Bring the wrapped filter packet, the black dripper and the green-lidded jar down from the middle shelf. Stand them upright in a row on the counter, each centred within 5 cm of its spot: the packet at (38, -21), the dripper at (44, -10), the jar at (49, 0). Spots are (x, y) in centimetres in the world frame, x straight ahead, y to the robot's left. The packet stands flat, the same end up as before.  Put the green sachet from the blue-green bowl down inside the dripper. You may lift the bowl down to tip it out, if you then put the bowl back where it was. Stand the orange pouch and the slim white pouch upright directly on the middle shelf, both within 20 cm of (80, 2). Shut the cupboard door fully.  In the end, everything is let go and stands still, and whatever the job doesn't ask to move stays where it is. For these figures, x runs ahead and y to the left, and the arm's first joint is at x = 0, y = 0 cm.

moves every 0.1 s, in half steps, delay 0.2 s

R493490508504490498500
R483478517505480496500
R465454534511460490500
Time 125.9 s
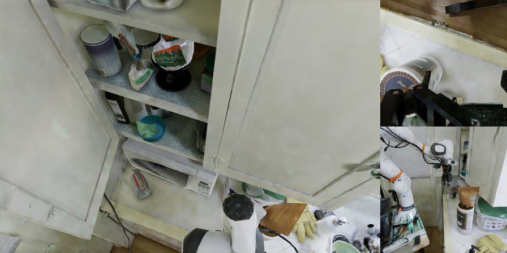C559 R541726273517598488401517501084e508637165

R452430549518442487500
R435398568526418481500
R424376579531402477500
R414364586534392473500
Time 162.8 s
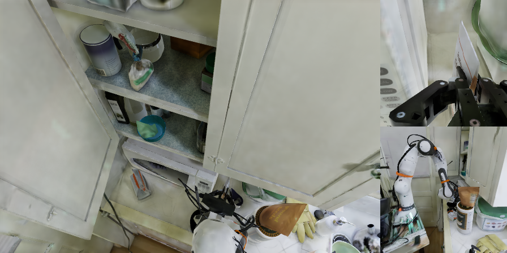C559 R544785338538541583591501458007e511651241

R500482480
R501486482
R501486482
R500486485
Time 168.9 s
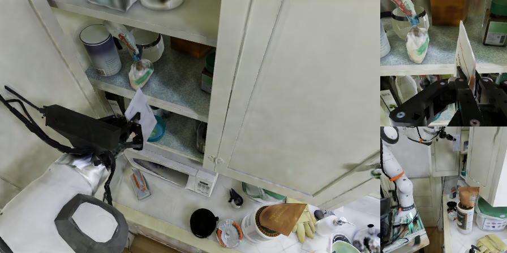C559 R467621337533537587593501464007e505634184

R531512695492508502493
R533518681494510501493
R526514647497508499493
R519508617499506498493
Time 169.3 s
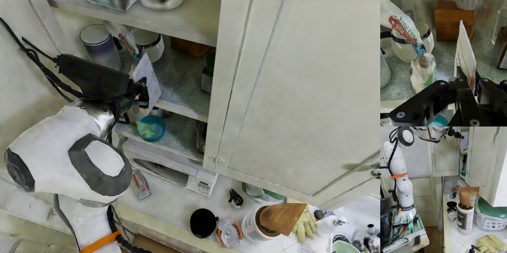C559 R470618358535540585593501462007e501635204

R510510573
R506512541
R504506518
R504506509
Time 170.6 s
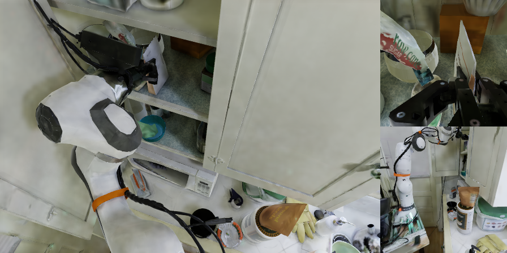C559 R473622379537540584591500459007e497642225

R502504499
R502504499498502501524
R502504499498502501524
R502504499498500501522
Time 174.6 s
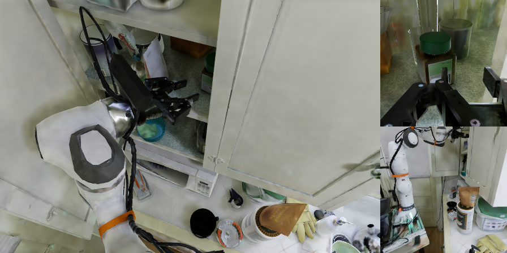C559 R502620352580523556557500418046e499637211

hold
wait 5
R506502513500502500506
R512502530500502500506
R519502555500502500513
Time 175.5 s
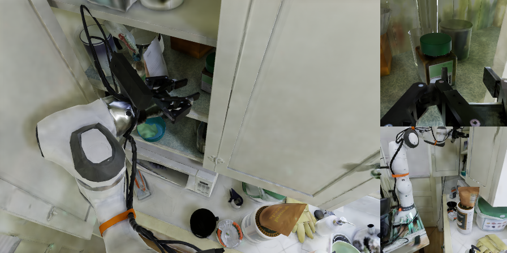C559 R502620353580523555557500418047e498637212

R525504579500502500508
R529504595497502499514
R528502604497500499508
R532500598497496499514
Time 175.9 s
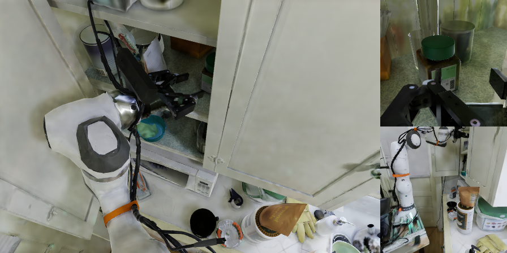C559 R504620356581522554555501417061e498638215

R535498590497492499507
R542496575499488498511
R545494563499484498506
R544494552497484499506
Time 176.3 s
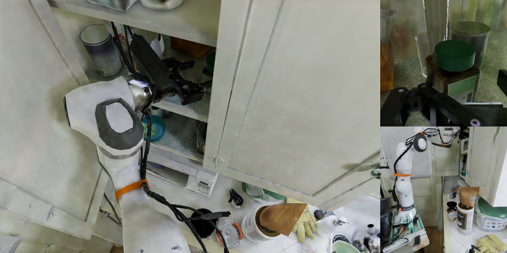C559 R511622370581523553555501416077e498643227

R543496544497484499500
R535500537496484502500
R528504531495486503500
R515508522495488503500
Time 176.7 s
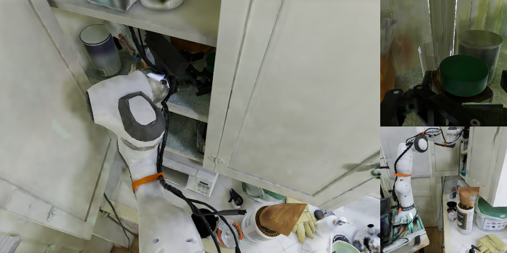C559 R519621377579520558559501419084e501644229

R502508514495492503500
R493508510495492503460
R491510509495492504460
R491510509495492504460
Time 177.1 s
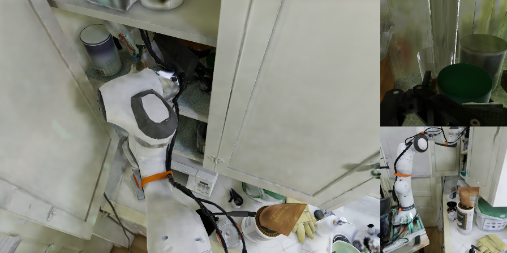C559 R523621379578520560561501421082e502644230

R493508508495494503460
R498508505496496502460
R498508505496496502460
R497496503496496502460
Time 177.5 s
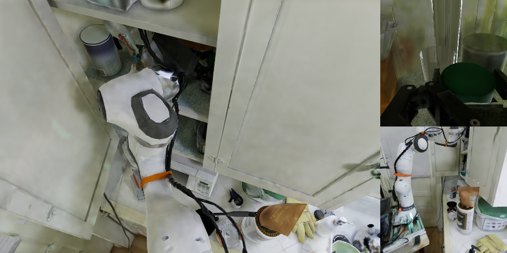C559 R522621379577521561562501421064e502644230

R495486503
R494486501
R494486501
R496486500
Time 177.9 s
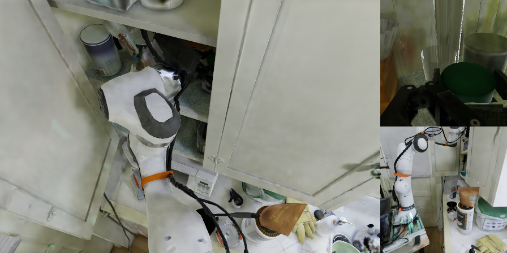C559 R522621380575523562563500423064e502644230

R496486502
R496486502
R496486502
R500488500
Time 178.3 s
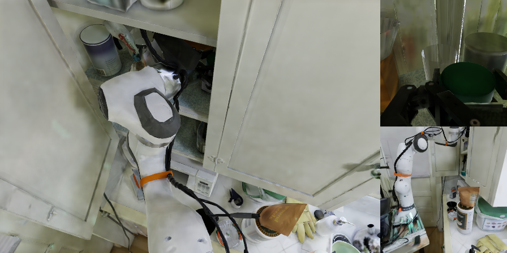C559 R522621380575524562564499423064e502644230

R503488497
R505490496
R505492496
R503494497
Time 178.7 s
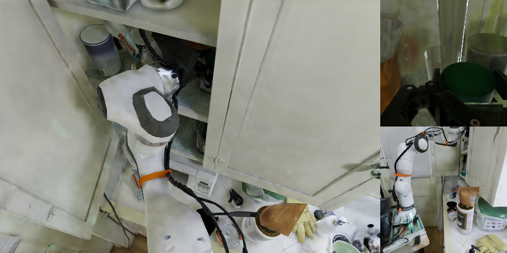C559 R521620380575524562564500423064e502644230

hold
hold
hold
hold
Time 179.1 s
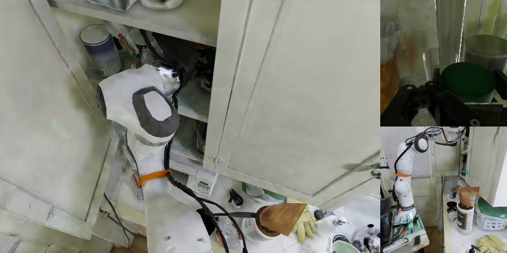C559 R522619380575523562564500423064e502644231

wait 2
R484498490501504497490
R467498482501508497490
R439500464502512499490
R421500453503516501490
R416500438503504503490
R419500430503492503490
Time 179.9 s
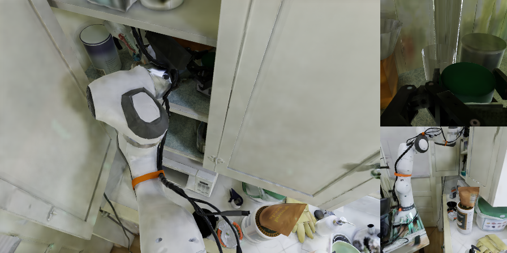C559 R518619377578523559561498421064e500644231

R434498416505476502490
R447502396505466502490
R445510373503454503490
R443522350502448504490
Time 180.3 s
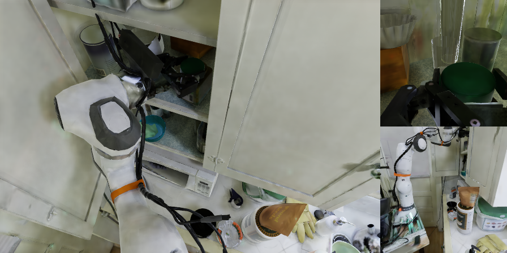C559 R503617370575522562564498423064e498642224

R445536320499454503490
R448550299497460503490
R459598307496466502490
R469638325495468503490
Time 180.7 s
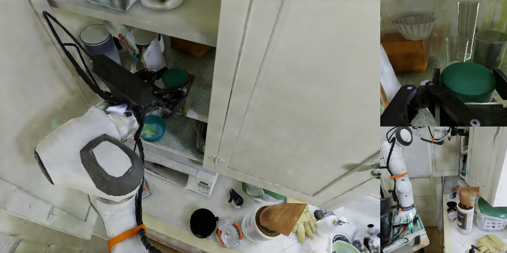C559 R492613354559520578580500440064e502635199

R493688371495472504490
R511720409496474506490
R522732439499476507490
R525730453499478507490
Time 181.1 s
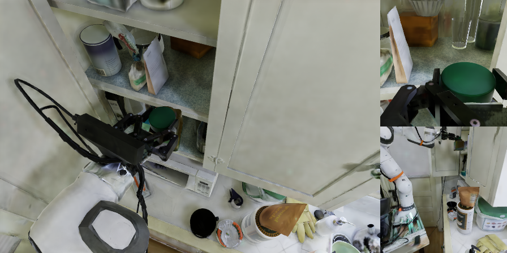C559 R485623335547520586588498452064e507635175

R524722456499478507490
R524712456501480506490
R524696456502480508490
R524686456502482508490
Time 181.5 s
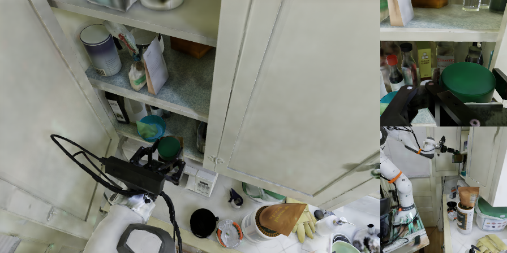C559 R487658331535522591593497465064e510637165

R524674456500484509490
R521666459498484510490
R518672463498488510490
R517678466496490511490
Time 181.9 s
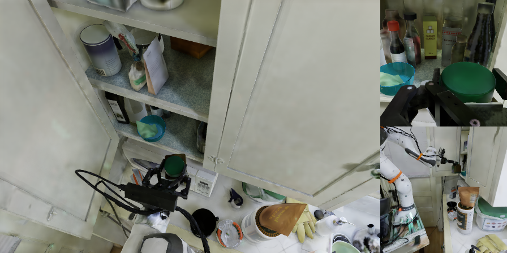C559 R489681328527520594596496473064e509638165

R513690465498498510490
R510698464498504510490
R507702464500516509490
R505704463500526509490
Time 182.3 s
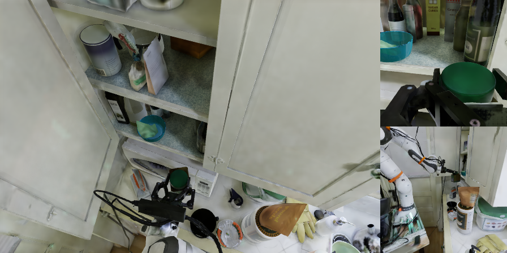C559 R492708325521521595598496479064e509636173

R502700462501538506490
R503698459499548507490
R505694458499558507490
R506688462499564507490
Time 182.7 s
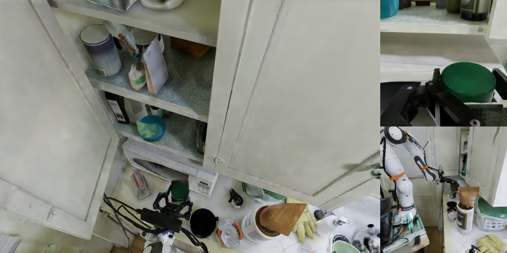C559 R491735322532521592595498468064e504634193

R507676468498566505490
R509670472498564505490
R512648474499554503490
R517628475501546502490
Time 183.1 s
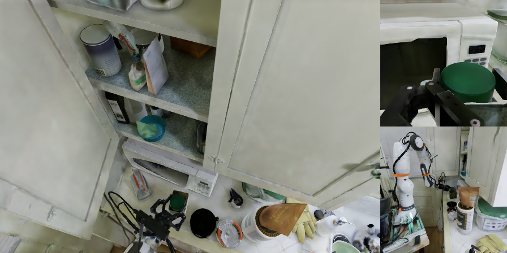C559 R490760318556522580582499443064e492642221

R519598476501534502490
R521574475503524501490
R521550475503516501490
R522536472503512501490
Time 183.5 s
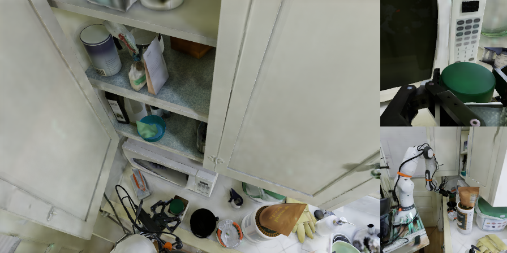C559 R489778318568523569571499430064e483655240

R522516472503510501490
R522504472503510501490
R521504470501508502490
R523504469501508502490
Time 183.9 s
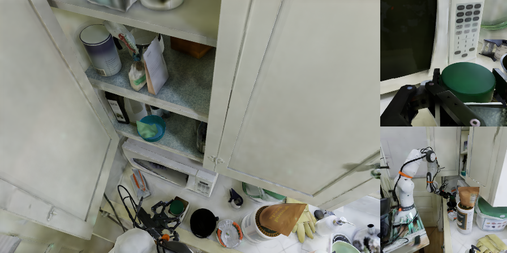C559 R489785318571522567569499428064e481661245

R522504468501508502490
R522504468501508502490
R523504469501508502490
R519502474
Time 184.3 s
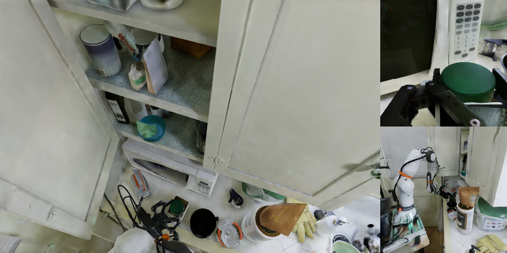C559 R489785318571522567568500427064e481661245

R515502480
R508502485
R507500490
R504500494
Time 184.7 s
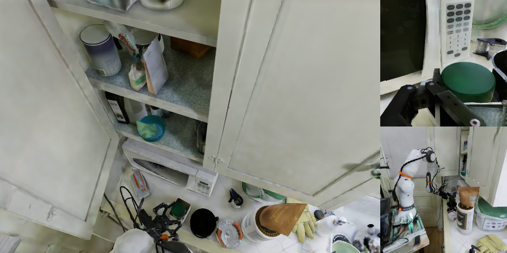C559 R491786315573521565566501425064e481661245

hold
hold
hold
R497502503
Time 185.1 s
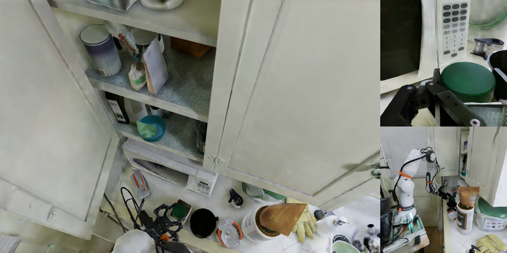C559 R492785314573521565566500425064e481661245

R497502503
R497500503
R497500503
R497500503
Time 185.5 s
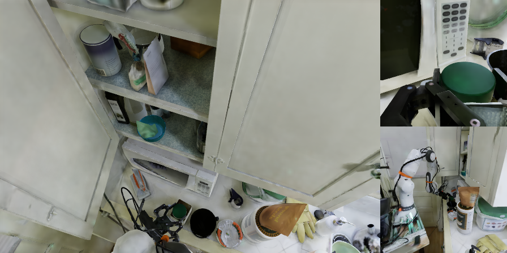C559 R492786314573522564566500425064e481661245

R497500503
R497500503
R497500503
R497500503
R497500503
R497500503498500501520
R497500503500500500520
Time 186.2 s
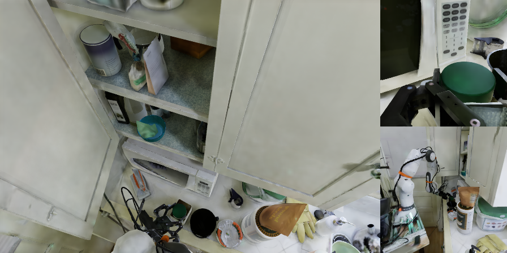C559 R492786314573522564566500425064e481660245

R497500503500500500520
R499498503500500500513
hold
hold
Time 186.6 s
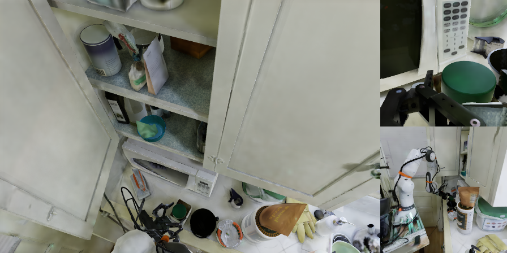C559 R492786314573523564566500425082e481660245

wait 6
R489490490
R477478480
R469446457504504500500
R463418435510510502500
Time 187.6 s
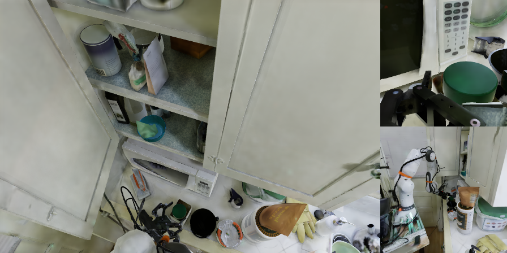C559 R491786314573523564566500425084e481660244

R511386424522526510500
R559368422533538518500
R608362434546552532494
R638364445557562542494
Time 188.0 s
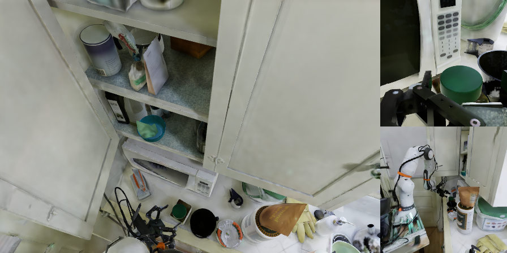C559 R487776307577524559560506420084e482654238

R650372457564568552493
R649384464570572560500
R644390468572572564495
R636394470574572565500
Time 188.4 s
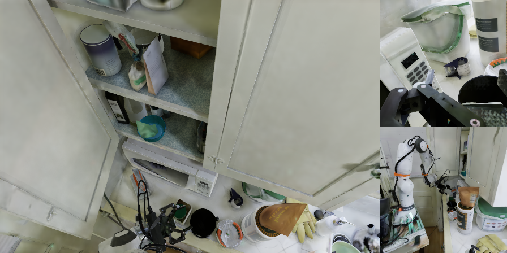C559 R505757302588527539528537411076e491642222

R629400469574570565495
R624404469573570567500
R619410467574568569495
R615412468574566569500
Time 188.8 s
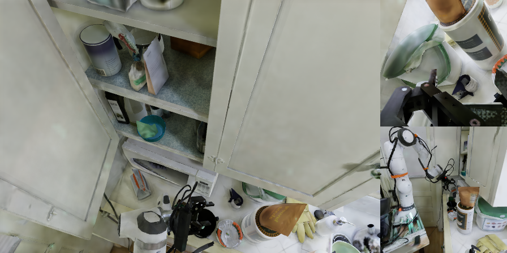C559 R523742301588543521486565425072e501635205

R609416469577562570495
R604422472577560570500
R599426472576560573495
R597430472574560574500
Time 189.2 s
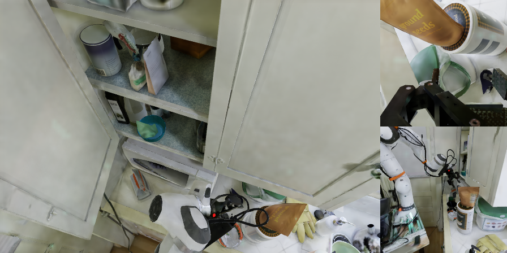C559 R544725300571569514437571470065e508634181

R597440471572560575495
R596450469572558575500
R593468459570556575500
R589484450569554578500
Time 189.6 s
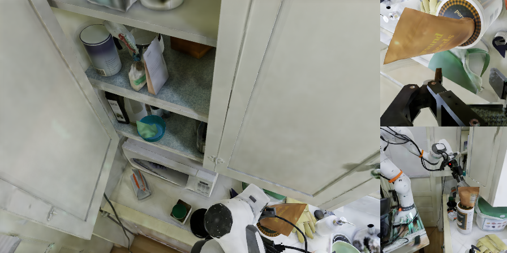C559 R562711297548584527412545516059e512638163

R577502442563546574495
R563514442556540569495
R544522448547532558500
R530524460539524550500
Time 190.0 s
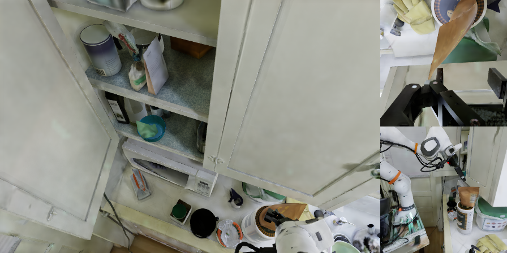C559 R577704292529584546411505546057e515644152

R514524474529516539500
R503524483521510530500
R491522495512504521500
R485522505504500514500
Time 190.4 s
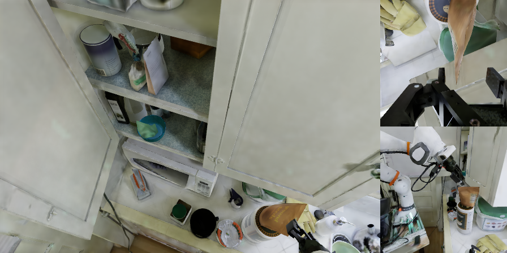C559 R587704283518577562423472557053e518651141

R482522508501496511500
R483524510500496509500
R483524510499496507500
R483524510499496507500
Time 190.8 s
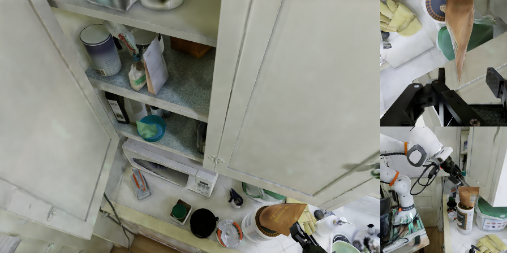C559 R588704282515574565426464558053e519654138

R486520509498496505500
R492514506
R499506503
hold
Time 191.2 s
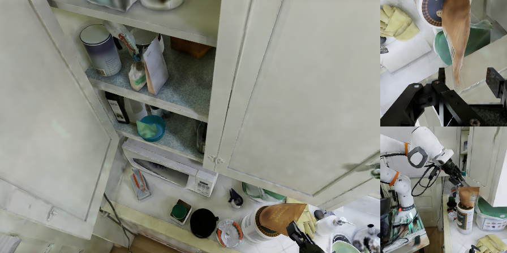C559 R586706283512575565427463557053e521654138

hold
hold
hold
hold
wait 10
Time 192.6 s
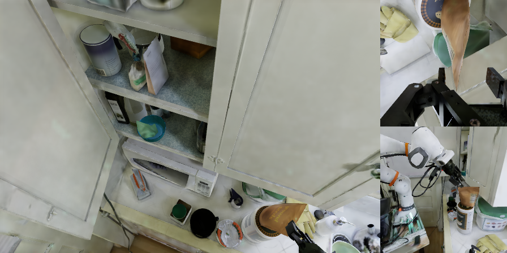C559 R586707283512575565426462556053e521654138

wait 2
R496512502507506501500
R494524507513510500500
R490542516522514501500
R484560523527516501500
